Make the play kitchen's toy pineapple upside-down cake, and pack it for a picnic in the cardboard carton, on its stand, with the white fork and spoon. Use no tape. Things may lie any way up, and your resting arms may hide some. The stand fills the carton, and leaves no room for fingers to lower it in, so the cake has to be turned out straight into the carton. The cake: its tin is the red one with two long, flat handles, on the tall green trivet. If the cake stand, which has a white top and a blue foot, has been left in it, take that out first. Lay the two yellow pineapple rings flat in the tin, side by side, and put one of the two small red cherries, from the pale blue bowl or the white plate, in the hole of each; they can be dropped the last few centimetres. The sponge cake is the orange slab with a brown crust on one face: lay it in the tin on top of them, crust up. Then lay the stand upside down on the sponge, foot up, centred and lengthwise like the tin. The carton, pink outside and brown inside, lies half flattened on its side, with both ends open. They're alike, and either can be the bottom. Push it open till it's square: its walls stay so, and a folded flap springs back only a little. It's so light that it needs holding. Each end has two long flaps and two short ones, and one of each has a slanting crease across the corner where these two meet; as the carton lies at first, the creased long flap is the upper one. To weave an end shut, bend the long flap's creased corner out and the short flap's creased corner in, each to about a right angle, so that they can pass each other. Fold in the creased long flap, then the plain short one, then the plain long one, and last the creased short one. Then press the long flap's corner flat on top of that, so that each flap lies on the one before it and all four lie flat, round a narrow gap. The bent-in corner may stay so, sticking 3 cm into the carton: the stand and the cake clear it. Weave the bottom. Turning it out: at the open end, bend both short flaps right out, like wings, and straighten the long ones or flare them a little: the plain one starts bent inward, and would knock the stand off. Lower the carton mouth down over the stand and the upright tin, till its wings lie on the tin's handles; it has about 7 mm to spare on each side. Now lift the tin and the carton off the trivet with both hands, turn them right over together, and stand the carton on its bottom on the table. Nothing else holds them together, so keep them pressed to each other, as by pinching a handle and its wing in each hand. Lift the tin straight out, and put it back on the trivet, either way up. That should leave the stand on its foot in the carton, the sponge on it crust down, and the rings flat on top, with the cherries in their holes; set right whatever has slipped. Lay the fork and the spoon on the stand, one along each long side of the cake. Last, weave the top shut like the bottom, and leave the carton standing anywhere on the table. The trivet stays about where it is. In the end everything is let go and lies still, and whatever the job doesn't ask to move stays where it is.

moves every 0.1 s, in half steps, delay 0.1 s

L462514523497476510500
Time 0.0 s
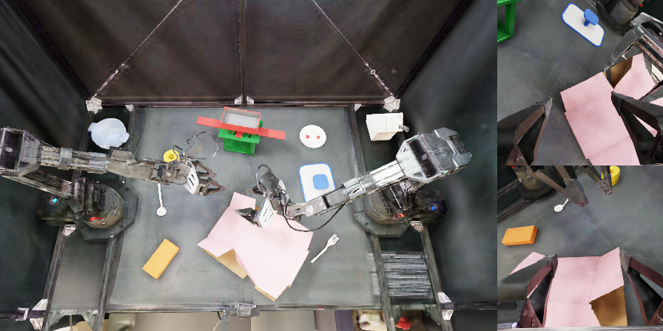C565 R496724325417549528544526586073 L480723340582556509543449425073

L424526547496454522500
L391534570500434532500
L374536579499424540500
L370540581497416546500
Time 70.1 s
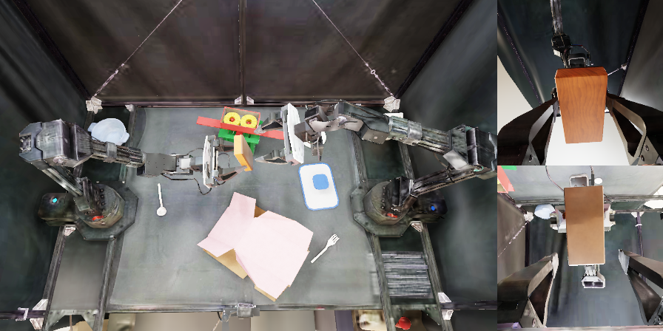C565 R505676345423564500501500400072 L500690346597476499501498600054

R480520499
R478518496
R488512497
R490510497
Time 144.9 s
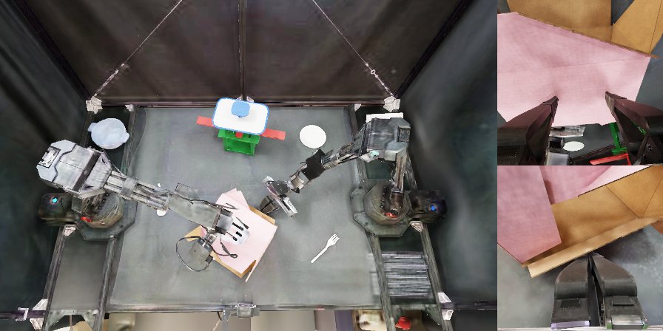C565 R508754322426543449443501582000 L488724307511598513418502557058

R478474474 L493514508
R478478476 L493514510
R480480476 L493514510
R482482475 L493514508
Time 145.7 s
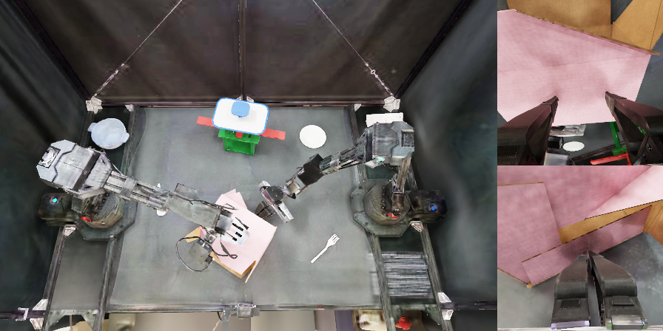C565 R505752317426544450445501583000 L488724307511598513418501557058

R512478525500498502500 L495514510
R523476548500498500500 L495514510
R509472575514490495500 L495514510
R493472592529482490500 L495514510
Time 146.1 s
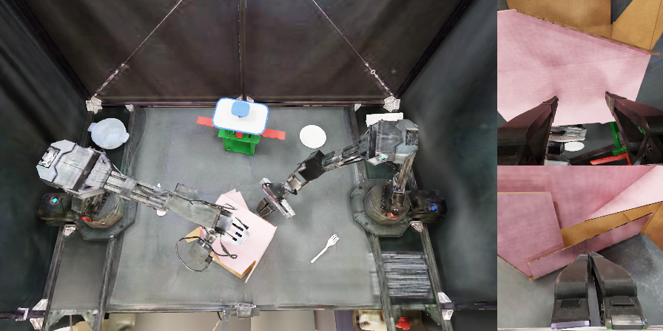C565 R507750320428545447441500581000 L488724307511598513418501557058

R473468596549476490500 L495514510
R465468594561476488500 L495514510
R462468587567480489500 L495514510
R460468587569484491500 L495514510
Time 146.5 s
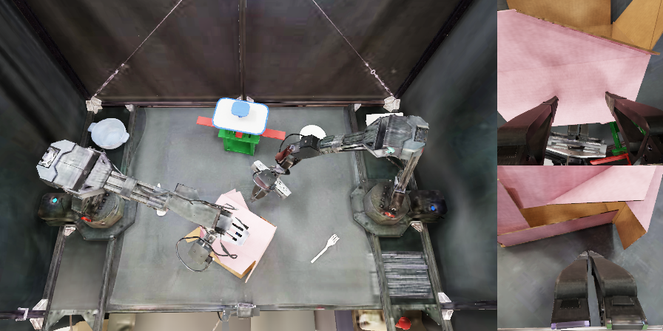C565 R503747335441565452429487569000 L488724307511598513418501557058

R457470567558472498500 L495514510
R455476545548460504500 L495514510
R456488529536448503500 L495514510
R457496519528442500500 L495514510
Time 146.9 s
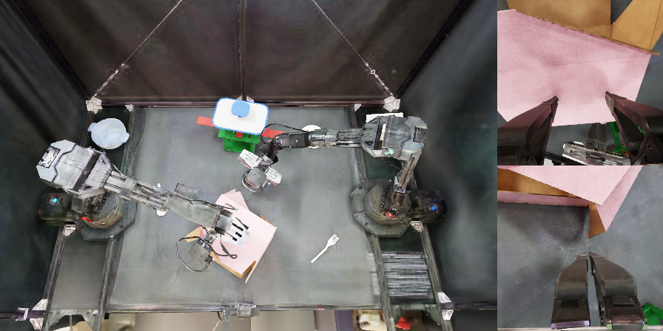C565 R497744345451580465416469546000 L488724307511598513418501557058

R459496513526438500500 L495514510
R457496509524438502500 L495514510
R457496507524442502500 L495514510
R459496507522446502500 L495514510
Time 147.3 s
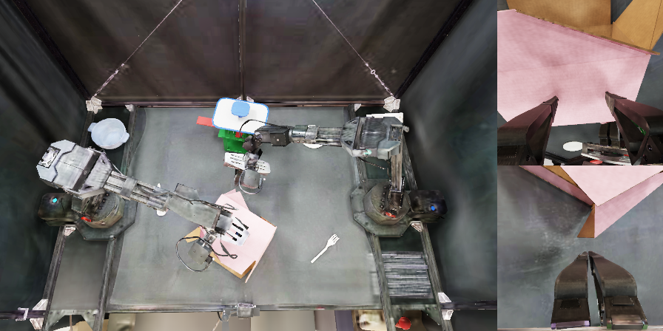C565 R490745346467586461406466505000 L488724307511598513418501557058

R464498497516464501500 L495514510
R471502492510480503500 L495514510
R477502488504492504500 L495514510
R479500486 L495514510
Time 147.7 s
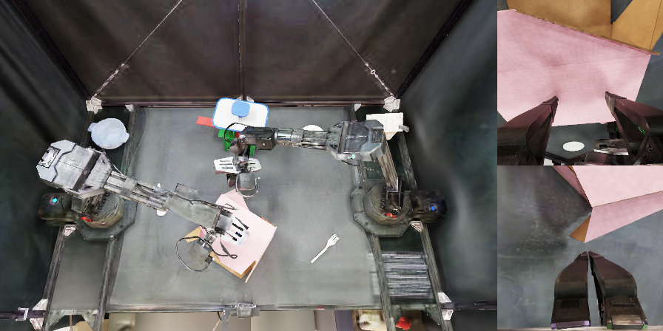C565 R485747345477590462407468481000 L488724307511598513418501557058

R482494493 L495514510
R486490499 L495514510
R488484503502504506500 L495514510
R490484503502504504500 L495514510
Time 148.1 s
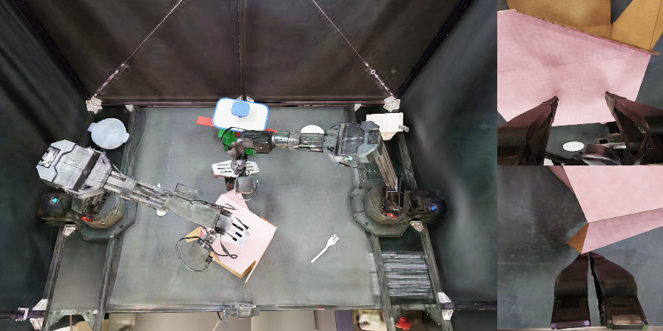C565 R484749343478590462407468479000 L488724307511598513418501557058

R490484503 L495514510
R490484501 L495514510
R490484503500504504500 L495514510
R490484503500504504500 L495514510
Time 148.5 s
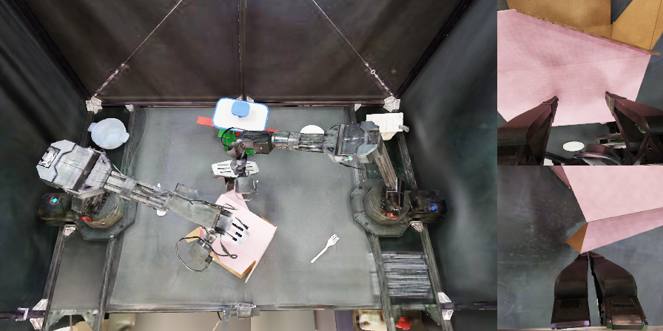C565 R484749343478590463407468479000 L488724307511598513418501557058

R492484503 L495514510
R490484503500504504500 L495514510
R492484503500504504500 L495514510
R492484503500504504500 L495514510
R492484503500504504500 L495514510
R492484503500504504500 L495514510
R492484503500504504500 L495514510
R492484503500504506500 L495514510
R492486503 L495514510
R496488504 L495514510
R498488504 L495514510
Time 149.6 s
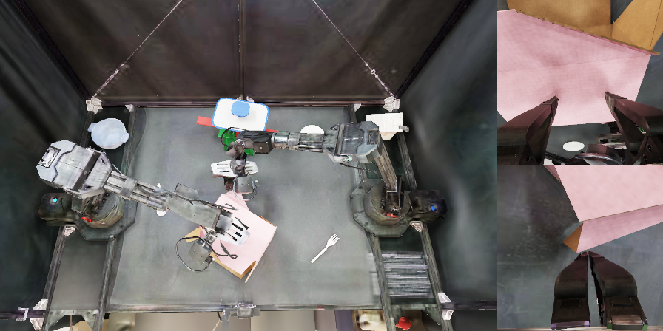C565 R483749343477590463408468480000 L488724307511598513418501557058

R498488502 L495514510
R498488502 L495514510
R498488504 L495514510
R498488502 L495514510
R498488502 L495514510
R498490502 L495514510
R500494502 L495514510
L495514510
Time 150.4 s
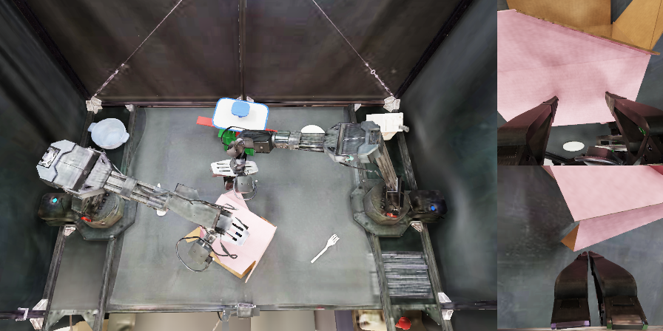C565 R483747343475590463408466480000 L488724307511598513418501557058

L495514510
L495514510
L495514510
R511500493498504500500 L495514510
R519498481496510500500 L495514510
R520498477488528505500 L495514510
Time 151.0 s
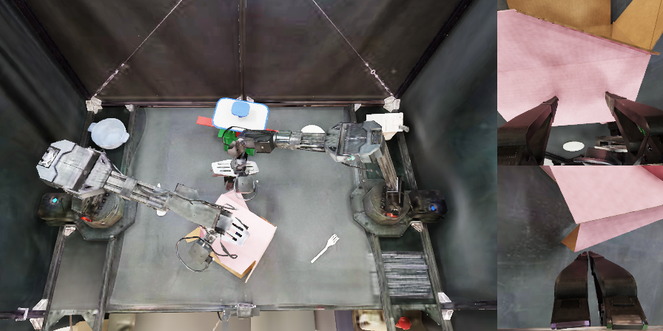C565 R484747343474589463408466482000 L488724307511598513418501557058

R518498477479546509500 L495514510
R516502479473556510500 L495514510
R515502481471560510500 L495514510
R515506485465560509500 L495514510
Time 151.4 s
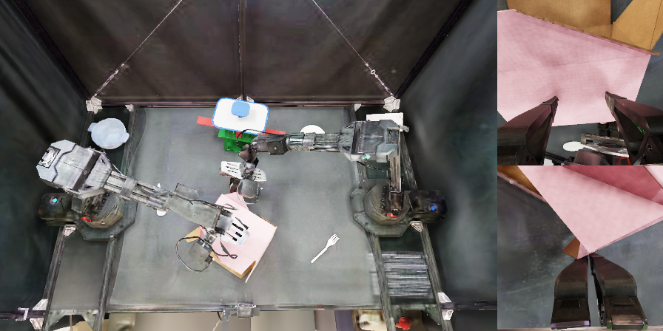C565 R487746339459583461409460511000 L488724307511598513418501557058

R511506487461558511500 L495514510
R511508487455556511500 L495514510
R511508487453554511500 L495514510
R511510481447548508500 L495514510
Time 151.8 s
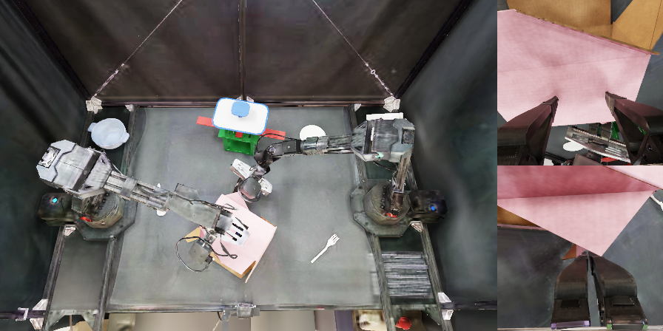C565 R489746336439569461423461550000 L488724307511598513418501557058

R510508477443544508500 L495514510
R508508469439534506500 L495514510
R507510458435524505500 L495514510
R503516458442516504500 L495514510
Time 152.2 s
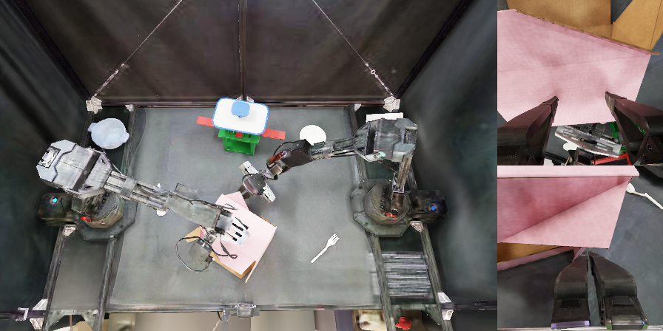C565 R490745332425551458441477577000 L488724307511598513418501557058

R501518458450510502500 L495514510
R500518466464504501500 L495514510
R502518470476500500500 L495514510
R504518474486498499500 L495514510
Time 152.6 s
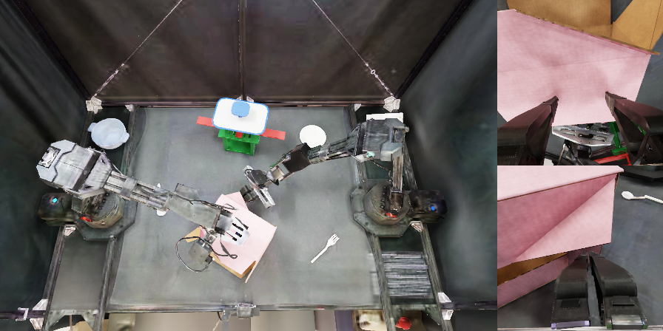C565 R489745328420536453448497586000 L488724307511598513418501557058

R506520476494496498500 L495514510
R506518478498494498500 L495514510
R508520477498494496500 L495514510
R508518477498494496500 L495514510
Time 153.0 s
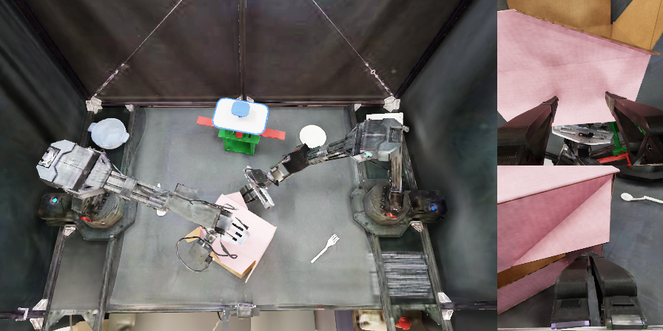C565 R489745328419534453449500586000 L488724307511598513418501557058

R508520477498494496500 L495514510
R508520478498494496500 L495514510
R508520478498494496500 L495514510
R508520478498494496500 L495514510
R508520477498494496500 L495514510
R508520478498494496500 L495514510
R505514480498494498500 L495514510
R505514482 L495514510
R507516482 L495514510
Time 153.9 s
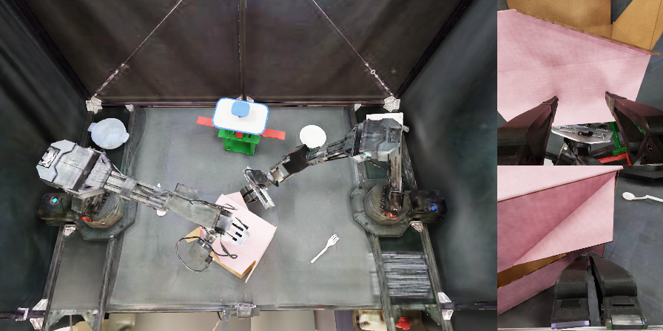C565 R489746328419534452449500586000 L488724307511598513418501557058

R507514482 L495514510
R507516484 L495514510
R505514484 L495514510
R505514484 L495514510
R507514484 L495514510
R507514484 L495514510
R507514484 L495514510
R505514484 L495514510
R505514484 L495514510
R505510486 L495514510
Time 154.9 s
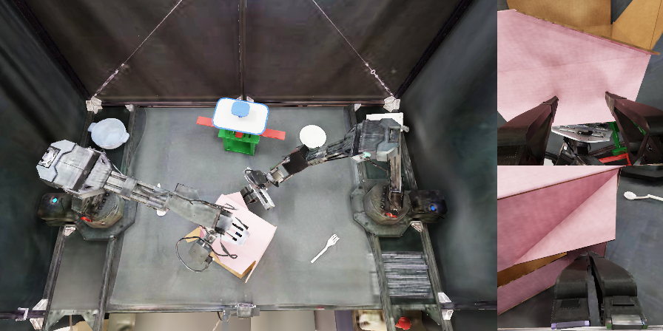C565 R489746327419534451449501586000 L488724307511598513418501557058

R505510486 L495514510
R503510488 L495514510
R503510484 L495514510
R499510482 L495514510
R499508480 L495514510
R499510480 L495514510
R501508480 L495514510
R503508484500498498500 L495514510
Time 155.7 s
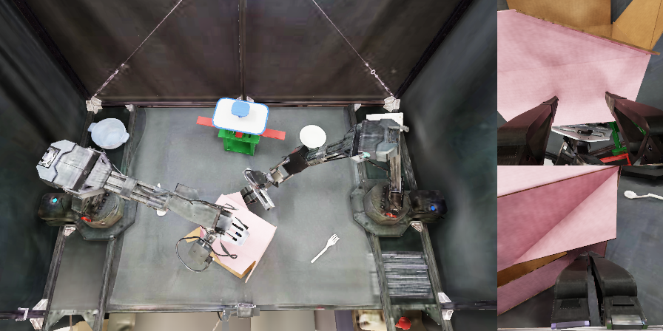C565 R489746327419534452449501586000 L488724307511598513418501557058

R512508499502504496500 L495514510
R523508516502510494500 L495514510
R535494539507518490500 L495514510
R544482559509526485500 L495514510
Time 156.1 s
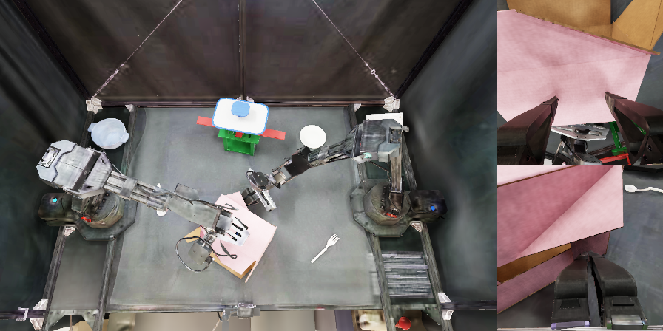C565 R492748327419537454451502587000 L488724307511598513418501557058

R549464568514526479500 L495514510
R549452568516524473500 L495514510
R535432545524508474500 L495514510
R522420528530494476500 L495514510
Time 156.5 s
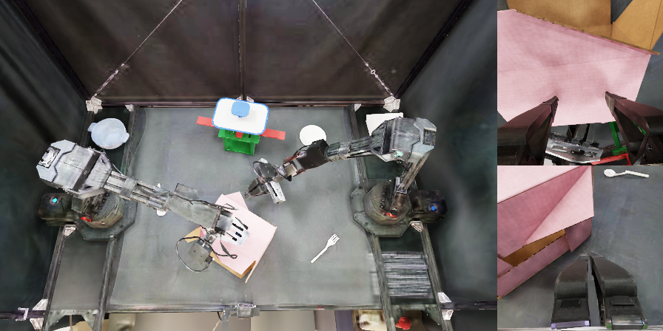C565 R500741335421551467463502593000 L488724307511598513418501557058

R505414514531484482500 L495514510
R496416506533480486500 L495514510
R484444493527480492500 L495514510
R477470488518482497500 L495514510
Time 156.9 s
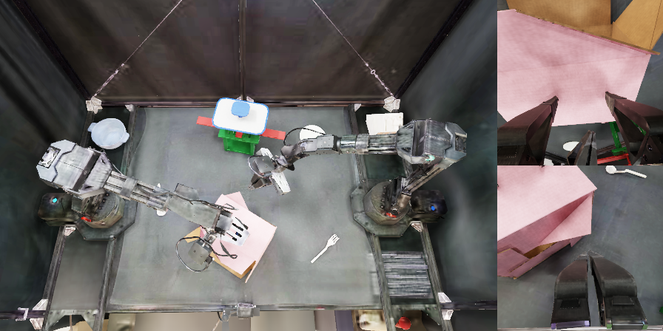C565 R502727336430565469456494589000 L488724307511598513418501557058

R478486494510490501500 L495514510
R478496498504496502500 L495514510
R478500498502496502500 L495514510
R478502494 L495514510
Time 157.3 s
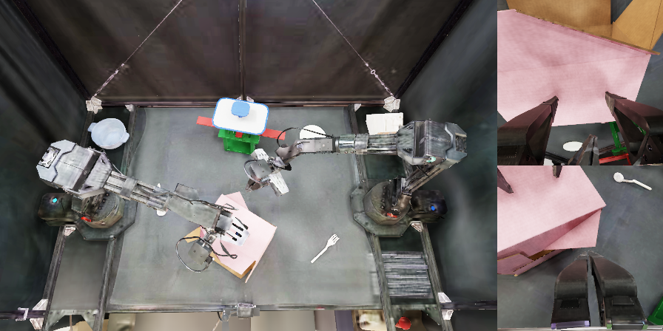C565 R500724333433567468449490585000 L488724307511598513418501557058

R478502494502496502500 L495514510
R482500499 L495514510
R480500499502498502500 L495514510
R480500499502496502500 L495514510
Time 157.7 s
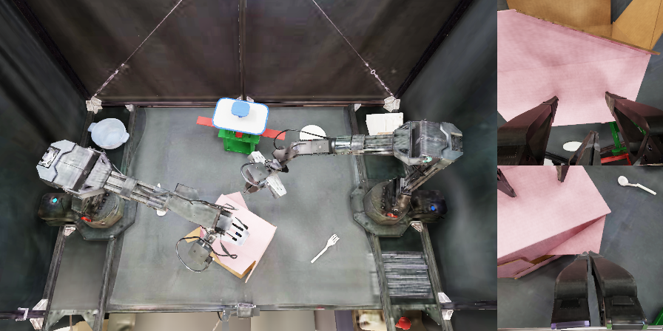C565 R498725331434567466446489584000 L488724307511598513418501557058

R480500499 L495514510
R484498503 L495514510
R487498507 L495514510
R489498509 L495514510
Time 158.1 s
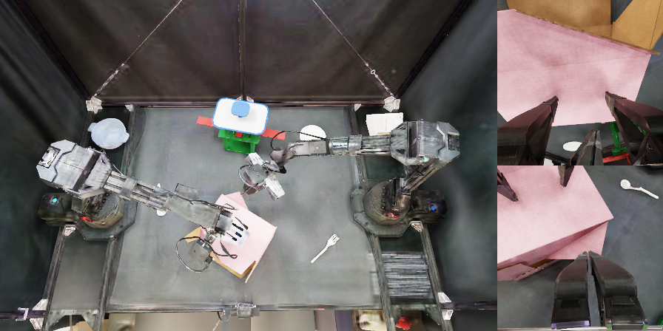C565 R497725330434567465445489582000 L488724307511598513418501557058

R489500507 L495514510
R489500507 L495514510
R489500507 L495514510
R489500507 L495514510
R489500507 L495514510
R493498508 L495514510
R496498506 L495514510
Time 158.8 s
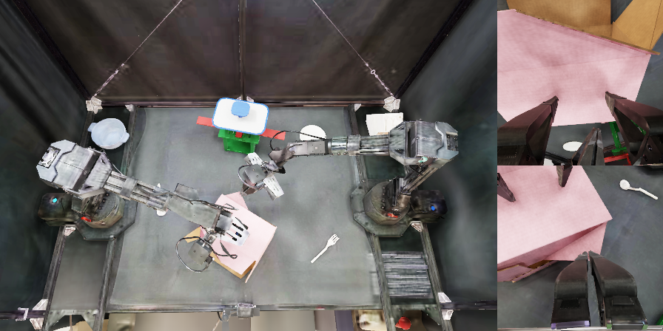C565 R496725330434567465444488582000 L488724307511598513418501557058

R498498506 L495514510
R498498506 L495514510
R498498506 L495514510
R498500506 L495514510
R498500506 L495514510
R500500506 L495514510
R500500504 L495514510
R500500506 L495514510
R500500504 L495514510
R500500504 L495514510
R500500504 L495514510
R500500504 L495514510
R500500504 L495514510
R500500504 L495514510
R500500504 L495514510
R495512510 L495514510
R491524517498500500500 L495514510
R483538519489502507500 L495514510
R478546520481502513500 L495514510
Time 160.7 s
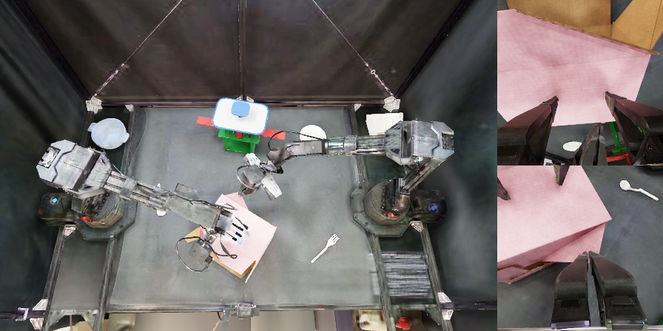C565 R494727331434566464443488582000 L488724307511598513418501557058

R487534515483504509500 L495514510
R490532503479504509500 L495514510
R488530493477502508500 L495514510
R487532491477502508500 L495514510
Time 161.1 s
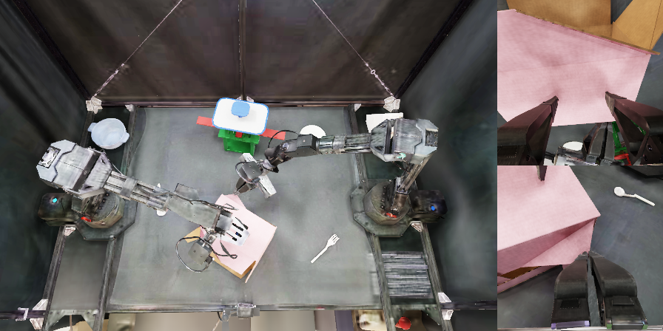C565 R490732333428556459445490583000 L488724307511598513418501557058

R496522494484502505500 L495514510
R498518494486502503500 L495514510
R498514494486500503500 L495514510
R497516492486498503500 L495514510
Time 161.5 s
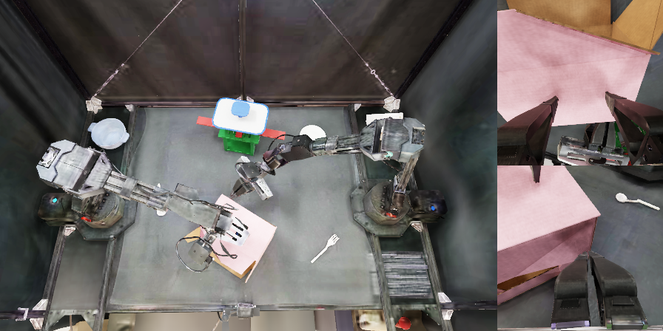C565 R487736332426549455446495584000 L488724307511598513418501557058

R497514488486498503500 L495514510
R495510488488498505500 L495514510
R495506488490498505500 L495514510
R495504490490498505500 L495514510
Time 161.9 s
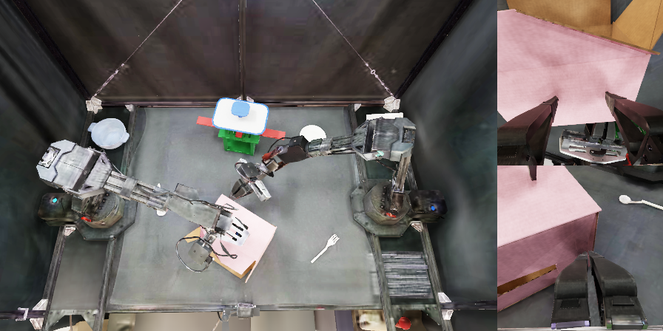C565 R486738330425544451445499584000 L488724307511598513418501557058

R499502492494498504500 L495514510
R500500494 L495514510
R502496494 L495514510
R502498494 L495514510
